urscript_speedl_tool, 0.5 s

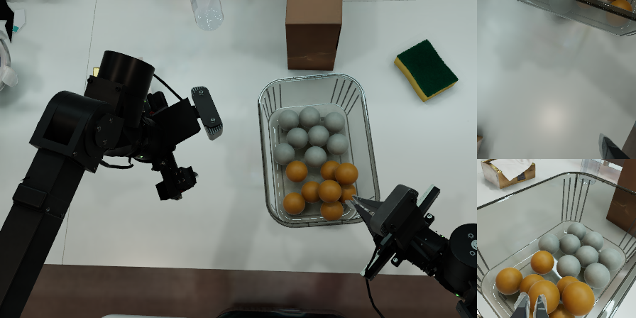R 126 710 114, -69 37 62, 66 -2 75, 6. L -142 657 191, 31 94 12, 37 -1 -93, 79. Camera 845, -8 96 26, 100 8 0

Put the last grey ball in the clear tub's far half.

speedl(in_tool([0.002, -0.001, 0.000, 0.01, 0.00, -0.01]), a=5) # right
rq_move(238) # right
speedl(in_tool([0.000, 0.001, 0.001, 0.00, 0.00, 0.00]), a=5) # left
rq_move(17) # left
